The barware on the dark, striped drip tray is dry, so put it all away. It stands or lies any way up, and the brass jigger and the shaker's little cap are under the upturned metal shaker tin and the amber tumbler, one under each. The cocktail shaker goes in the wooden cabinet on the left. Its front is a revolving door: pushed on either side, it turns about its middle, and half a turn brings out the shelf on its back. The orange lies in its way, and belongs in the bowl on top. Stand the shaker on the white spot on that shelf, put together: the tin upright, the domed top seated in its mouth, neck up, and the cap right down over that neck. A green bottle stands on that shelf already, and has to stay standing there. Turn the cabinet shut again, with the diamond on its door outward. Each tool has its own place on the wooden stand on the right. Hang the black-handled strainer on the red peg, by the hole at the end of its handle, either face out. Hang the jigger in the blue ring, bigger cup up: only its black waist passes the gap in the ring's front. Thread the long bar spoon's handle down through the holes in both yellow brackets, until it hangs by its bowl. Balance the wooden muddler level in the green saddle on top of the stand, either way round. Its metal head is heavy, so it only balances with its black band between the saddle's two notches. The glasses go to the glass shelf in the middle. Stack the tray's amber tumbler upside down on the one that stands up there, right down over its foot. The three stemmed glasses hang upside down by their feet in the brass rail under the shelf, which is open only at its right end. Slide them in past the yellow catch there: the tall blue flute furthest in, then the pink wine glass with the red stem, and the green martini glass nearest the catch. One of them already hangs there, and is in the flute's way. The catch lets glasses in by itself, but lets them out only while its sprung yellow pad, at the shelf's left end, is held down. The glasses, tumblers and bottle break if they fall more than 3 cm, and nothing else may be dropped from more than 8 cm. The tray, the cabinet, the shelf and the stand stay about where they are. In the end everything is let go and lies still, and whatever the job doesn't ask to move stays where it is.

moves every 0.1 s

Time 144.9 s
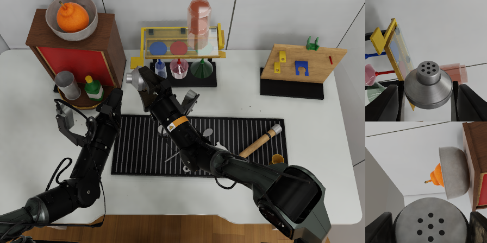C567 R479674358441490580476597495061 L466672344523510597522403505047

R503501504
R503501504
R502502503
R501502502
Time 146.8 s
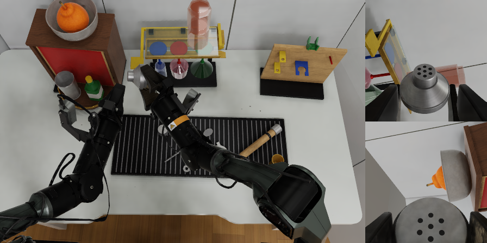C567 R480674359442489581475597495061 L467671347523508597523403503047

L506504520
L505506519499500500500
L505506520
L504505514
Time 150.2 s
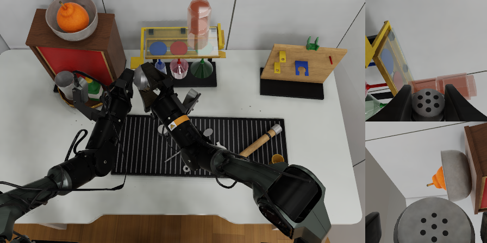C567 R480674359442489581475597495080 L471673360523510597524403505025

L499498500
L499498500
L499498500
L499498500
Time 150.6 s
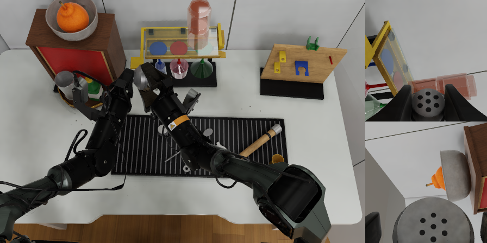C567 R480674359442489581475597495080 L471673360523510597524403505025

L499498500
L499498500
hold
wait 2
R508503488
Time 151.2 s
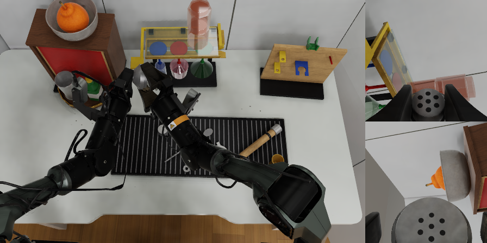C567 R480674359442490581476597495080 L471673360522510597523403504025

R515505475
R524506467
R526504464500500500500
R534502483501505494500 L491505501500500506490
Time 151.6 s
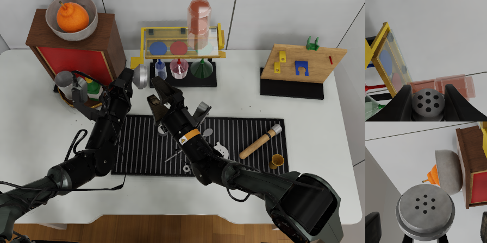C567 R487676351442492581478597494080 L470673360522510597524403504025

R542500502502509488500 L481511503500500513490
R547500515503512482500 L472519504499501520490
R551504520502513479500 L469526504498502525490
R552507518500512477500 L468529504497502527490
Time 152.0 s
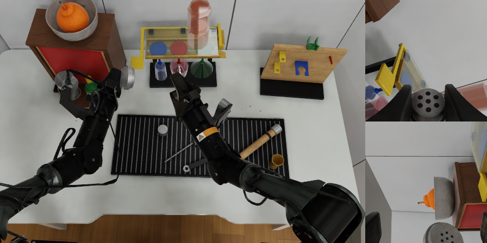C567 R501675354451498587495600500080 L460677362519513597541409504025

R553508516499512476500 L468529504496502527490
R553509512498511476500 L468529504496502527490
R554509510498510476500 L467529504496502527490
R555510506497509476500 L467529504497502527490
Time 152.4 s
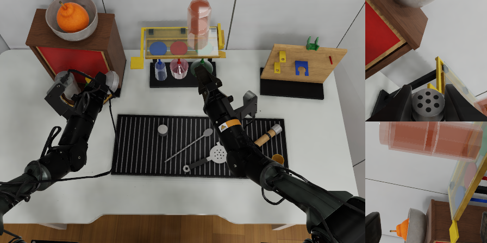C567 R517676359462509592521598499080 L449684364515520597565424506025

R555510503496509475500 L467530504496502527490
R554511499495508475500 L467532504496502527490
R554511496494507475500 L466533504495502527490
R553512492494505475500 L466534504495502527490
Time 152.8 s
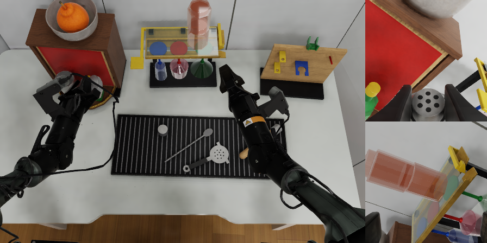C567 R535677360474521594546588494080 L437691365509525596583445506025

R553512489493504475500 L466532505496502526490
R551513485492503475500 L466532505496501526490
R549512482492502475500 L465530505497501526490
R546513478491500476500 L465529505497501527490
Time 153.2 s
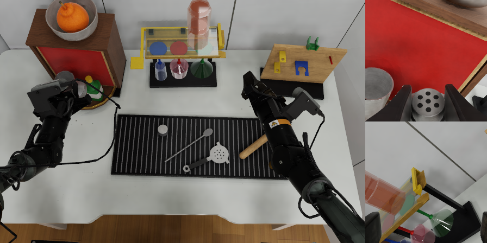C567 R551679356484532593568572487080 L425699367502530595595470507025

R544513475491499476500 L465529504497501526490
R541513471490498476500 L468527504497501524490
R538513469490496475500 L471525503497501521490
R533513466490494475500 L482518501497501514490
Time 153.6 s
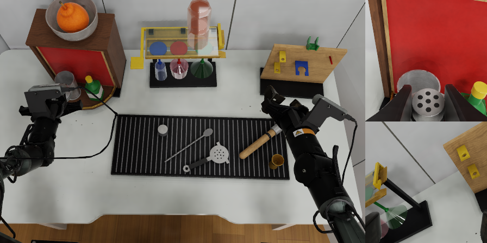C567 R564681348492543590585551484080 L415705369495532595600495506025

R530514464490493476500 L492511500498501508490
R525514462490491477500 L498507499499501503490
R522514461490489477500 L500506499
R515513461491488479500 L500507499
